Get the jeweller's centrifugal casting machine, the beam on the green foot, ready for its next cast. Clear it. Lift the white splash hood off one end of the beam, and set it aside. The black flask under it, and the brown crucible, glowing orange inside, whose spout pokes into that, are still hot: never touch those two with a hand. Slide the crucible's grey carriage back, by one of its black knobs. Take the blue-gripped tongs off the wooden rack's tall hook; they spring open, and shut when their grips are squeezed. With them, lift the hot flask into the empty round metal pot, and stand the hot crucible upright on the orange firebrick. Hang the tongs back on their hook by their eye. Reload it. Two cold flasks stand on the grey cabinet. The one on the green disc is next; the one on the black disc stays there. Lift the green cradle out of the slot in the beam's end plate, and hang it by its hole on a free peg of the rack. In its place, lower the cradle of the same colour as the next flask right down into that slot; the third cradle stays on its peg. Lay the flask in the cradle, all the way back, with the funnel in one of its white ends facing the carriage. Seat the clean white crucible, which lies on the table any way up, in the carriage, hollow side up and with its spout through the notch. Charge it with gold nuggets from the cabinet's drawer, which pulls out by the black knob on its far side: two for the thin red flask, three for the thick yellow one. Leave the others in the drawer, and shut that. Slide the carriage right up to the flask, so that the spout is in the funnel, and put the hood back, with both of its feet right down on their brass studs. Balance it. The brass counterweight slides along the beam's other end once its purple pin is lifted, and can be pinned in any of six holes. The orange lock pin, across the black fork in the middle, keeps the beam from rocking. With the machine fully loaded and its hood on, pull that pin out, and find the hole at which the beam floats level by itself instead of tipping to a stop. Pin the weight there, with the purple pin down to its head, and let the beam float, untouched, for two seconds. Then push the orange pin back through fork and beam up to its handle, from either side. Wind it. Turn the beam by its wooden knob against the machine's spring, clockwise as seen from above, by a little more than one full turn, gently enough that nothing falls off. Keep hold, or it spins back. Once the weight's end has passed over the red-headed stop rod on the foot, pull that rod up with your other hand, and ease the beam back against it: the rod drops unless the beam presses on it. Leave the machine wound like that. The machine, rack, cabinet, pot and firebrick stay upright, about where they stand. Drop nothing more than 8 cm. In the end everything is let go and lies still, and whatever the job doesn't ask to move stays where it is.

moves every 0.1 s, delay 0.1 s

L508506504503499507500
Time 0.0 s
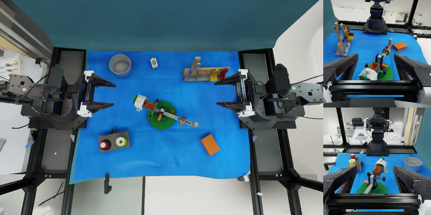C577 R546619287400502499499500600063 L462625287600507500500493400064

L516512508506498514500
L520513511509498519492
L521512511509499520492
L519512510509500519490
L518513509508502519494
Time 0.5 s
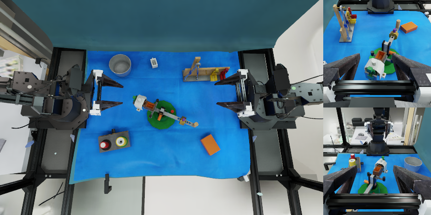C577 R546619287400502499499500600063 L469634290594535503502505400054

L517512508506503519493
L516511507504504519495
L515511505503505519493
L514511503502507519495
L513510502501508518492
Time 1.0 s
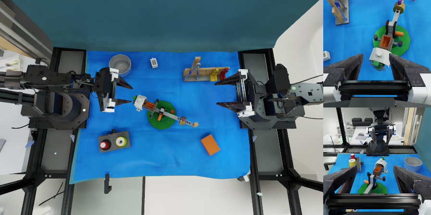C577 R546619287400502499499500600063 L475643292577564500490512401044

L511508502501508516494
L508503501500506510500
L507501500499506508495
L506500500499507508495
L506500500499506508500
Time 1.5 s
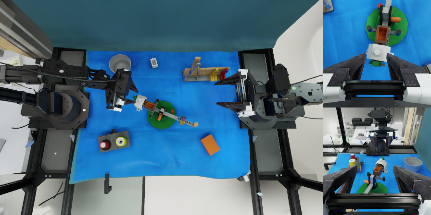C577 R546619287400502499499500600063 L478649292561579492475509404035

L505497501499504505500
L505497500499505504495
L505497500498507505495
L505498500498507506500
L506496500498506505500
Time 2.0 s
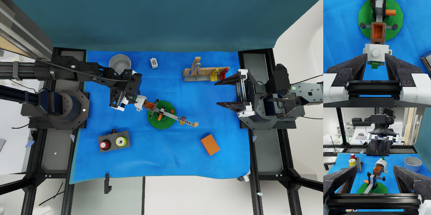C577 R546619287400502499499500600063 L479652291549586485465503406030

L504494501498503502500
L503492501
L503491502
L503490501
L503490501
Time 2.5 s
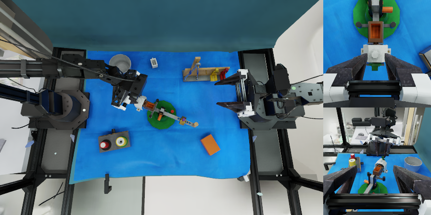C577 R546619287400502499499500600063 L479653291545587482462500407030

L502490501
L502492501
L500493501
L500495501
L500497500
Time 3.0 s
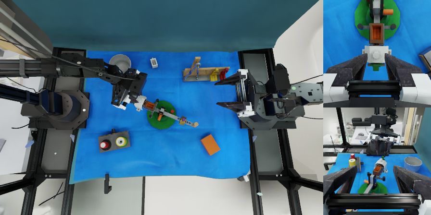C577 R546619287400502499499500600063 L480652291547587482462501407030

hold
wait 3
L501505499
L501509499500501500500
L501513498
L499516498500502501500
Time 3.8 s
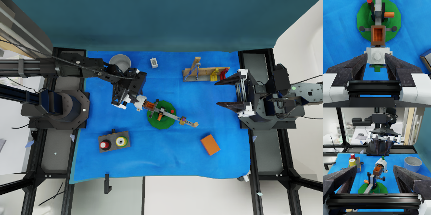C577 R546619287400502499499500600063 L481651291549585482462502407030

L498518499
L497515498
L497515499
L497516498499500503500
L497515498
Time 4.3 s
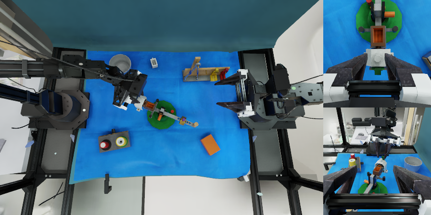C577 R546619287400502499499500600063 L482654291549585482461503408030

L496513499
L496511499
L496510499
L496510499
L496509499
L496509499
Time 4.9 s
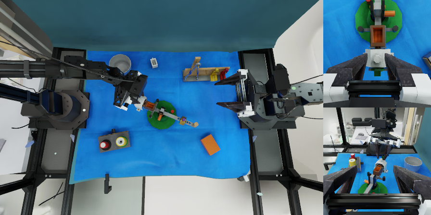C577 R546619287400502499499500600063 L481656291549585481461502408030

L497507499
L498505499
L499502499
hold
hold
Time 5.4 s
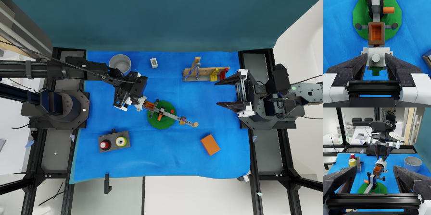C577 R546619287400502499499500600063 L481657291547586481461501408030

hold
L500500500500500500476
L500501500500500500476
L500500500500500500488
L500500500500500500495
L500500500500500500495
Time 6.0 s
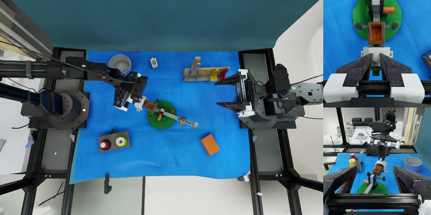C577 R546619287400502499499500600063 L481658291547586481461501408012

L500500499500500500495
L500492499
L500485501
L502469500
L503457499
L507448489500503498490
L509447480501505498490
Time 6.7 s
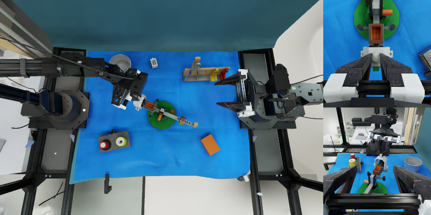C577 R546619287400502499499500600063 L481649291546587481461500408012

L511458468501507498490
L511472462501509498490
L512481459501510498490
L509488473500506498490
L509493473500506498490
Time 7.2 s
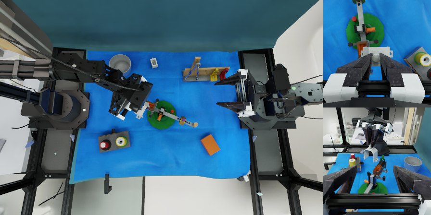C577 R546619287400502499499500600063 L484637277543587476451501413012

L510496469500506499490
L512497460500508499490
L512505459500509498490
L512513464500508498490
L511517466500507498490
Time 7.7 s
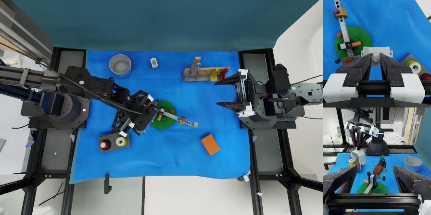C577 R546619287400502498499500600063 L488641261540587472441501419012

L510521469500506498490
L508526471500506499490
L507529472500506499490
L504520482500504499490
L504520482500504499490
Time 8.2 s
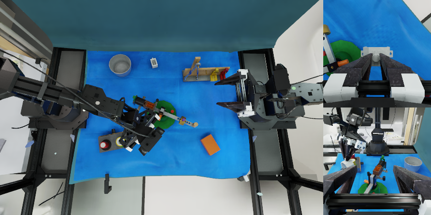C577 R546619287400502499499500600063 L492652249538587468434502425012

L505524480500504499490
L504528477500505500490
L503520481500505500490
L502515485500504500490
L504513487
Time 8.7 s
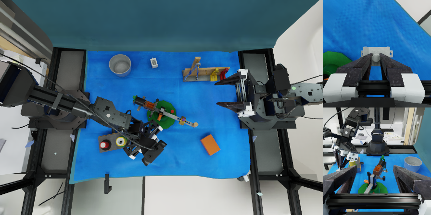C577 R546619287400502498499500600063 L493663242535588467429501429012

L503512487499502499490
L503509487499503498490
L503507490
L502505492
L501504493500502499490
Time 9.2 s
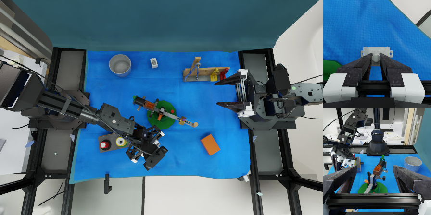C577 R546619287400502499499500600063 L494669238535587465428502431012

L501503493
L501503493
L502503492
L501501495
L501497496
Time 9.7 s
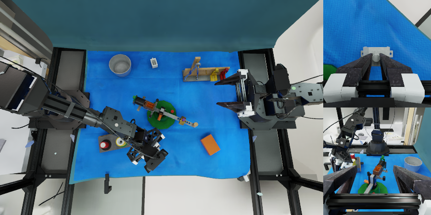C577 R546619287400502499499500600063 L495672236534587465427502432012

L501496498
L501496498
L501496498
L501496498
L501495498
L501496499
L501496499
L501496500
L502496500
L501496499
L501496500
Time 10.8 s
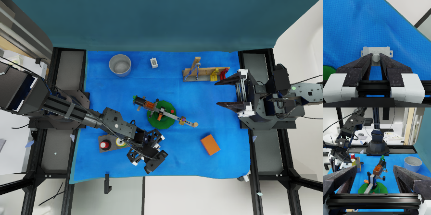C577 R546619287400502499499500600063 L495671236534587465426502432012

L501498500
hold
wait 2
L500504501500501501490
L500507501
L500510502501500502490
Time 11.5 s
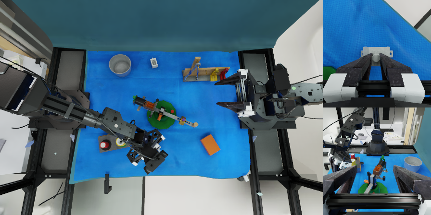C577 R546619287400502499499500600063 L495671235535587464426502433012

L500513502
L500513502
L499513502
L499515502
L498516502
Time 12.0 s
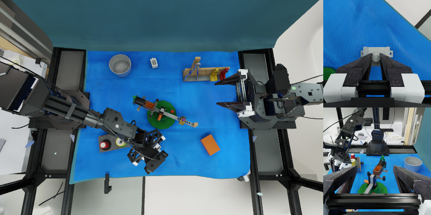C577 R546619287400502499499500600063 L496672235535587465426503433012

L496514502501500503490
L496512503
L496512503501500503490
L496512502501500503490
L496511503
L496509502
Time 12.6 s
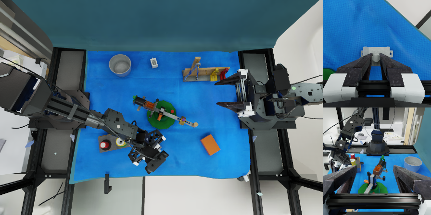C577 R546619287400502499499500600063 L495674235534587465426502433012

L497506502
L499502501
hold
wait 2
L500501501500500500517
L500501501500499500517
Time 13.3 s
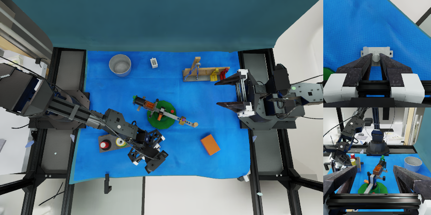C577 R546619287400502499499500600063 L495675236533588465426502433014

L500501501500499500513
hold
hold
hold
hold
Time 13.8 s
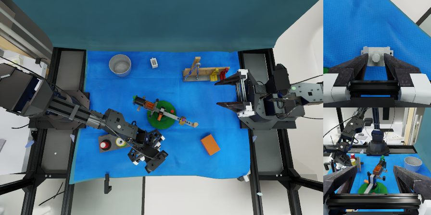C577 R546619287400502499499500600063 L495676236533588466426502433027

L500482502501501500500
L500464504502503500500
L502462510506509499500
L502470516510513499500
L501482520513516500500
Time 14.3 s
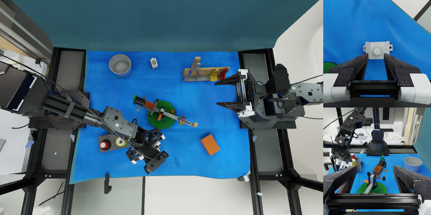C577 R546619287400502499499500600063 L493670238528591469422503437027

L501486521514517500500
L501489521513517500500
L501491521513517500500
L502493521514516501500
L502494521514516501500
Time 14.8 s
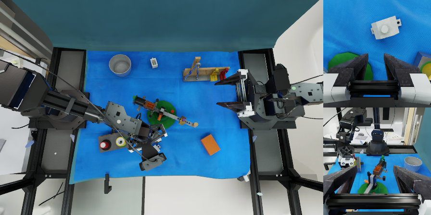C577 R546619287400502499499500600063 L492667248519596482408511461027

L501496521514517501500
L501497521514517501500
L501496521514516501500
L501496522514516501500
L501496522514516502500
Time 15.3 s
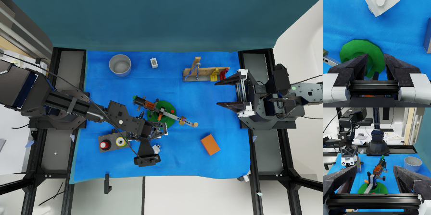C577 R546619287400502499499500600063 L491666258513599499401513489027

L501496523514516502500
L501496523515517501500
L501496522514517501500
L500497521513515501500
L499498518512513502500
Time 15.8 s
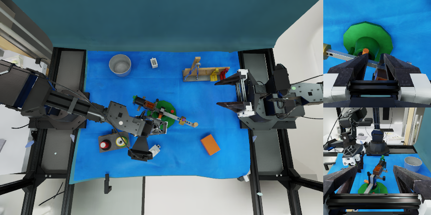C577 R546619287400502499499500600063 L491666268513598518402509519027

L498498515510511502500
L498497509506507501500
L498498507505506501500
L499497508506506500500
L499496508506507500500
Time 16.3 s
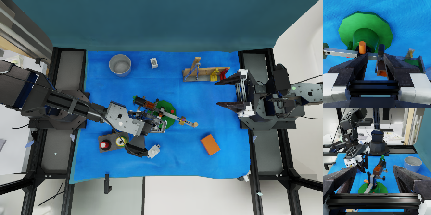C577 R546619287400502499499500600063 L491666273513596527405504531027

L498496508506507500500
L499494507506507500500
L499494504504505500500
L499495502502503500500
L499494500
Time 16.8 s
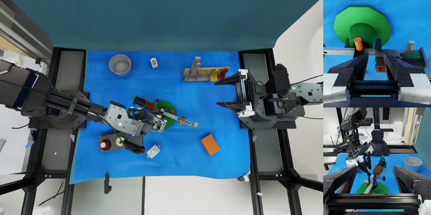C577 R546619287400502499499500600063 L491666276514594531407501538027

L499494499
L499494500
L499495500
L499496500
L500497499
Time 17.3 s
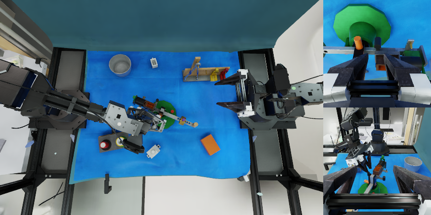C577 R546619287400502499499500600063 L490665276514594532408501539027

hold
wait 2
L499510499500501501500
L498518497500501503500
L498520499500501504500
L499520498500500504500
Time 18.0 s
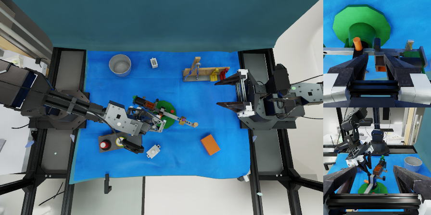C577 R546619287400502499499500600063 L490668276513594532408500540027

L501518498
L505514497
L507510496
L509507494
L510505494
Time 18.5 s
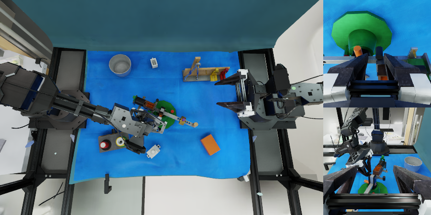C577 R546619287400502499499500600063 L492671275512594532408498540027

L509504495
L509503496
L509503495
L508504495
L506504495
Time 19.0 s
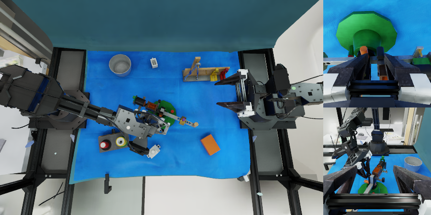C577 R546619287400502499499500600063 L494672274511594532408497540027

L504503497
L503503497
L503503497
L503503497
L502503498
L502502498
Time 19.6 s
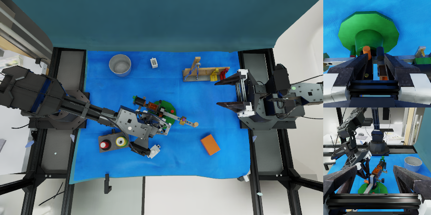C577 R546619287400502499499500600063 L495672274511594532408497539027

L501502498
hold
hold
hold
R494510499496500493500 L497489501
R489520497491499487500 L496477501
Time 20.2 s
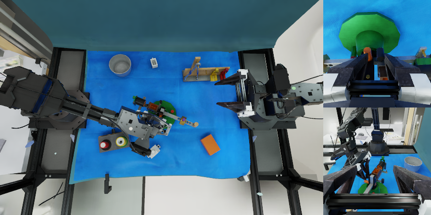C577 R546620287400503499499501600063 L495672274511594532408497540028

R487523497488500484500 L488467499498496498500
R487523498489501484500 L481460496495492497500
R490514499493501489500 L484469497495493497500
R491514500493502489500 L476480494494490498500
R491516501491503487500 L467487492492486498500
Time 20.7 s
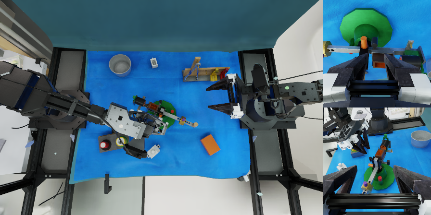C577 R541630286403526498502515599063 L491661272510595528406500534028

R493512501493503490500 L471491493493489499500
R493513503493505489500 L469491493492488499500
R493516506492507487500 L464492492491485499500
R495512505494506490500 L470493494493489499500
R496513507495507490500 L469494493492489499500
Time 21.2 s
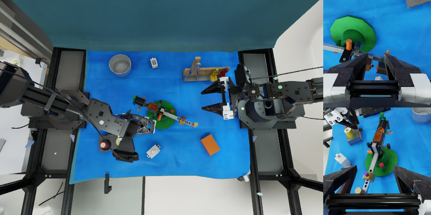C577 R539640287411546499513527595063 L477656267509598517401507513028

R495515509495508488500 L465493491491485499500
R496511508497506491500 L471494494493488499500
R497511509497508491500 L469494491492489499500
R497514511496511489500 L465495491491486500500
R497510509498508491500 L471496493492488500500
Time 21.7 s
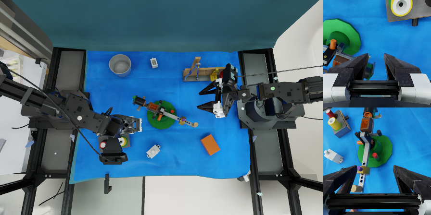C577 R538648289420560504528531591063 L466653263509599508401509495028

R498510510498508491500 L470496493492488500500
R498513512497511490500 L465495492491486499500
R498508510498509493500 L471497492493489499500
R499508512499510492500 L470498491493489500500
R500511515498513491500 L466497491491485500500
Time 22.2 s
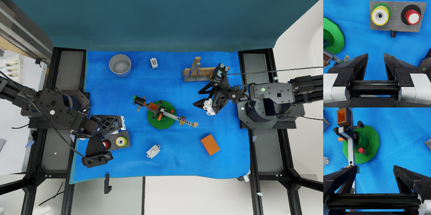C577 R537655294433573513547529583063 L452649258512599496404510474028

R499507512499510493500 L472498492493489500500
R500507513500511493500 L471498493493489500500
R500508517500514492500 L467498491491486500500
R500505514501512494500 L473499493493489500500
R501504516502513495500 L471499491493489500500
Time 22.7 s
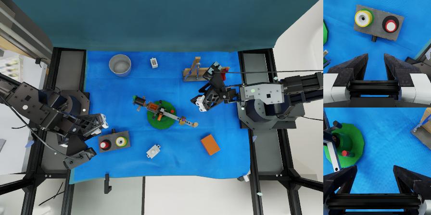C577 R538662299447582522566523572063 L439646253517597485411509455028

R501506518502515494500 L467498490492486501500
R501503515502511495500 L474499492493489500500
R502503516503512495500 L473500492493489500500
R502504519504516495500 L469499492492486500500
R501502516504513496500 L474500493495490500500
